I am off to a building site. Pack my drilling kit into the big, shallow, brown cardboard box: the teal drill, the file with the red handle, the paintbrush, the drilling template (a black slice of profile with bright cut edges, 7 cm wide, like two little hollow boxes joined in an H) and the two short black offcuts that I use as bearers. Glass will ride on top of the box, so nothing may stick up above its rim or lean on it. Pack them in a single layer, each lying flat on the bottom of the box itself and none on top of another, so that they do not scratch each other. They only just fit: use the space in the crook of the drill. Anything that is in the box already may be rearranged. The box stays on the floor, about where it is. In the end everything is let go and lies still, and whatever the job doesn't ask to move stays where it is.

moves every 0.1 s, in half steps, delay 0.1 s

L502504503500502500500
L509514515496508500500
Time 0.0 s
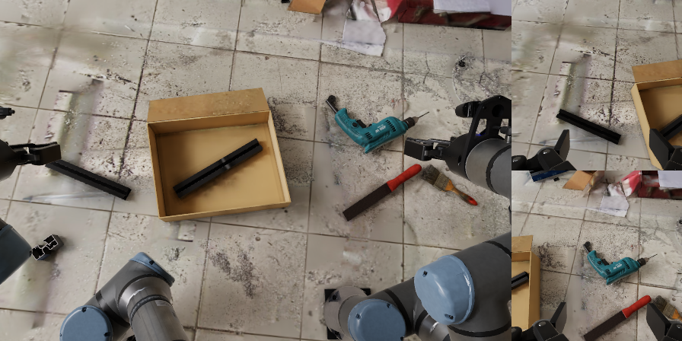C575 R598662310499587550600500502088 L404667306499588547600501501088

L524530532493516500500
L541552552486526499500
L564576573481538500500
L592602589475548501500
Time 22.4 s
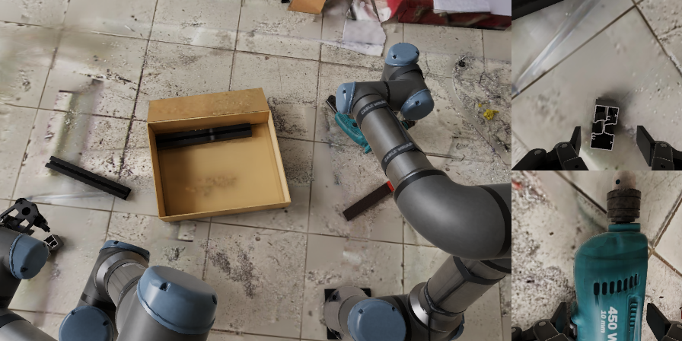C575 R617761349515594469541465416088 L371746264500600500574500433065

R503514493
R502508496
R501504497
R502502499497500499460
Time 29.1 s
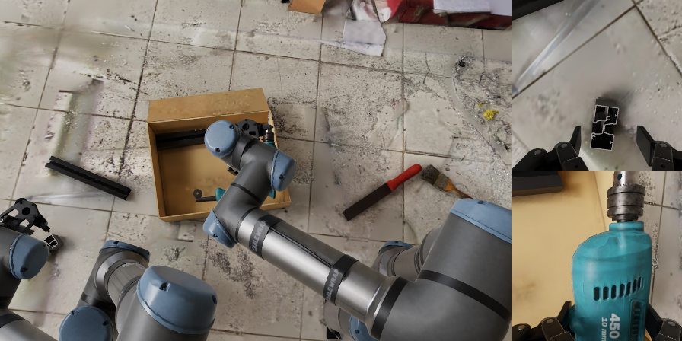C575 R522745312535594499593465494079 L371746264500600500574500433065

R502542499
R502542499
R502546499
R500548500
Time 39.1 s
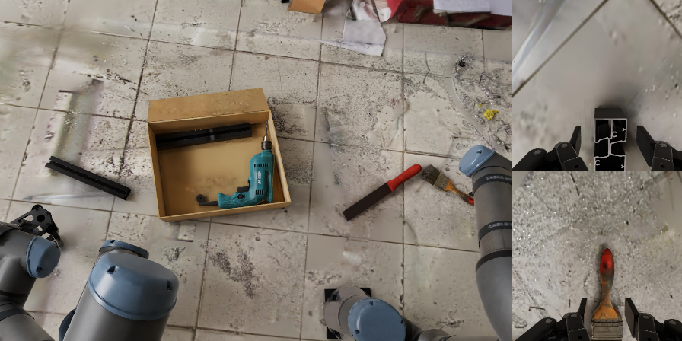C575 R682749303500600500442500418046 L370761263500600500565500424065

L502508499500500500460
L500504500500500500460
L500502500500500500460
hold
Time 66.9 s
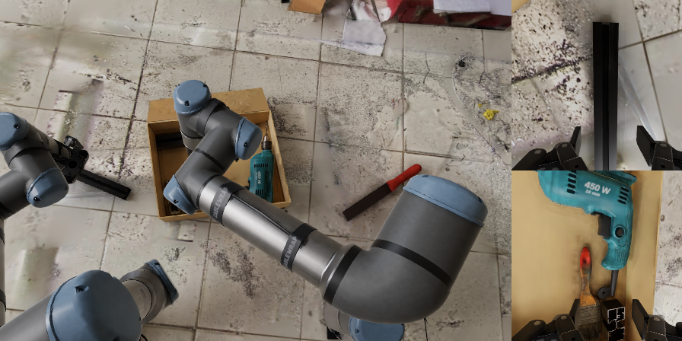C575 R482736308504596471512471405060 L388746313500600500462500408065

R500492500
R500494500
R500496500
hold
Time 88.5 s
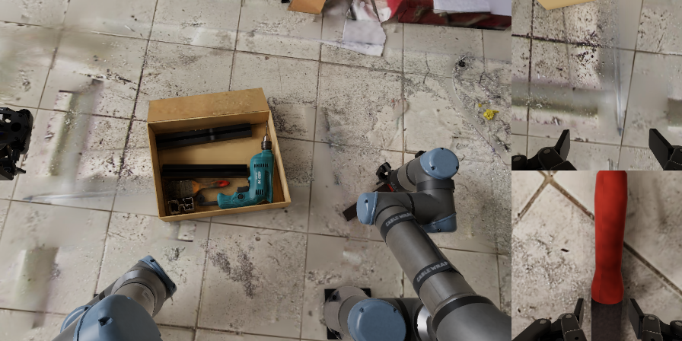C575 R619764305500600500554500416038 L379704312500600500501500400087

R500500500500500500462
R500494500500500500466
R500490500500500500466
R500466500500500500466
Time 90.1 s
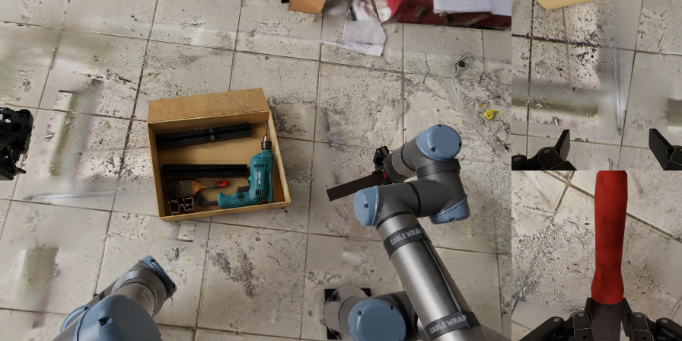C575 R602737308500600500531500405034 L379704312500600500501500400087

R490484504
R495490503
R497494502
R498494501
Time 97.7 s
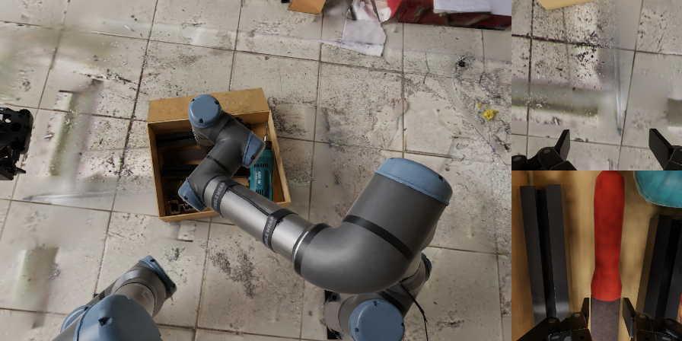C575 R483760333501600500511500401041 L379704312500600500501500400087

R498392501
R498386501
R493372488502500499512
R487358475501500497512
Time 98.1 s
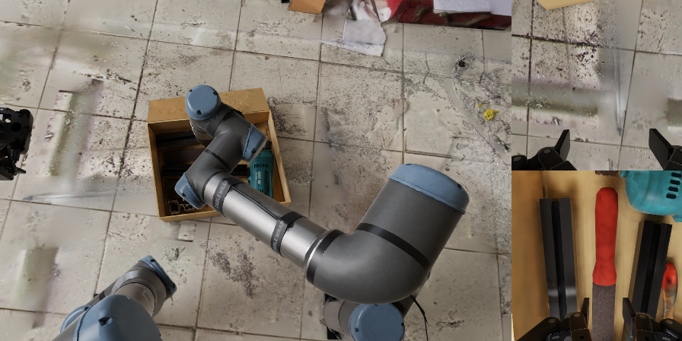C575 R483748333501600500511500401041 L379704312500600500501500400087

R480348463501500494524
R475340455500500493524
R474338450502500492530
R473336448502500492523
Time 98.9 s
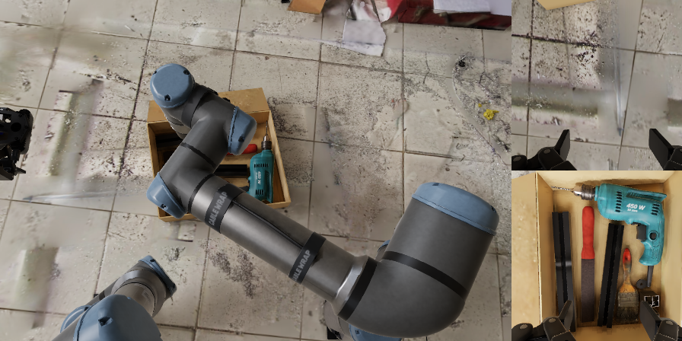C575 R478711323507600500510500401080 L379704312500600500501500400087

R489422474501498497507
R491448482
R495468489
R496480493
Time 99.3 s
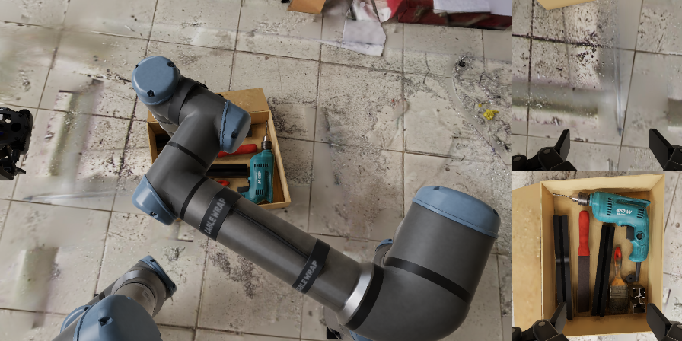C575 R476702320509600500511500401088 L379704312500600500501500400087

R498488497
R499490498
R499492498
R499494498
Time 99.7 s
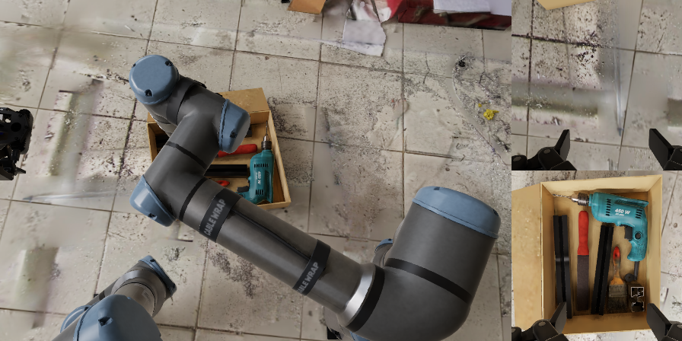C575 R476701320509600500511500401088 L379704312500600500501500400087

R499496498
hold
hold
hold
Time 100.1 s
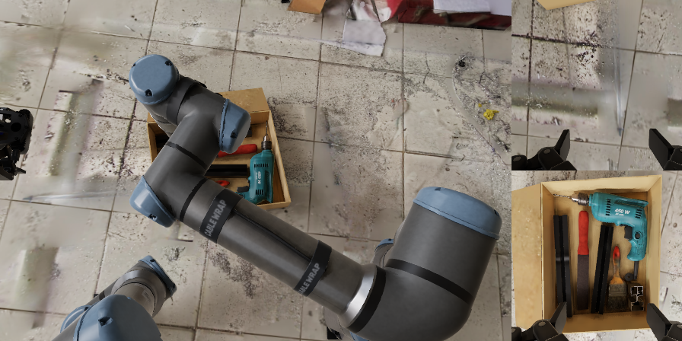C575 R476701320508600501511500401088 L379704312500600500501500400087

hold
hold
hold
hold
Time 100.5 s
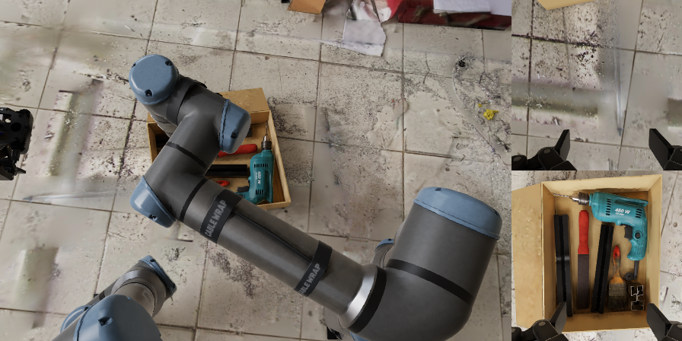C575 R476700320508600501511500401088 L379704312500600500501500400087

hold
hold
hold
hold
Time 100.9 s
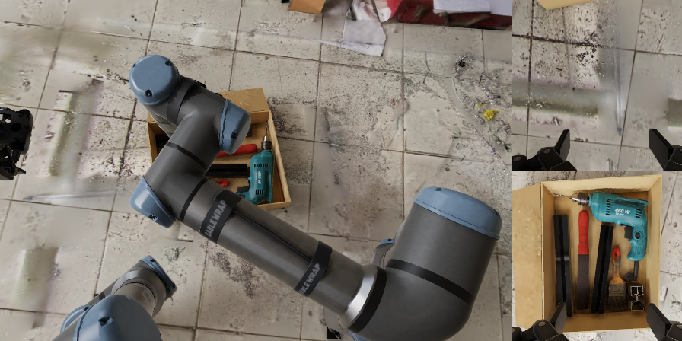C575 R476701320508600501511500401088 L379704312500600500501500400087

hold
hold
hold
hold
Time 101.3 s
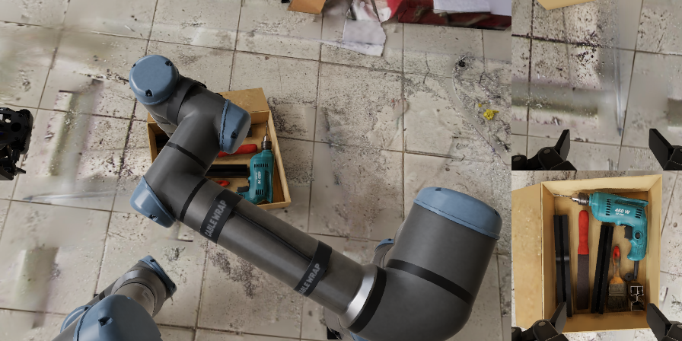C575 R476701320508600501511500401088 L379704312500600500501500400087

done
